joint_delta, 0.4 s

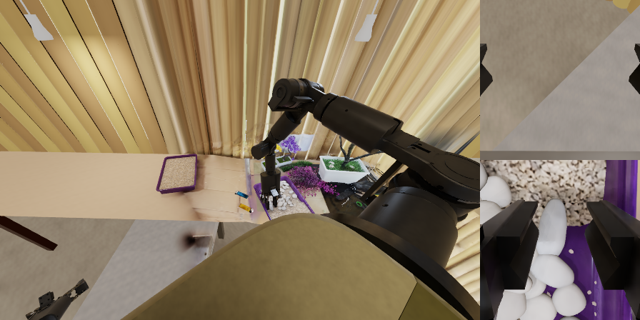R joints 3 84 -77 -69 -16 -41 27, 402 -445 46, -27 7 -96, 30 95 -2, 29. L joints -80 -90 104 -100 19 45 -21, 592 426 7, 73 4 -69, 3 -100 -2, 77. Torso joints 247. Base. Head -34 41. Camera 103 -34 795, 61 -43 -67, -58 -82 0

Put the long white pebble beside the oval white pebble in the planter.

R491512490505502503527496 B500500500 E501500
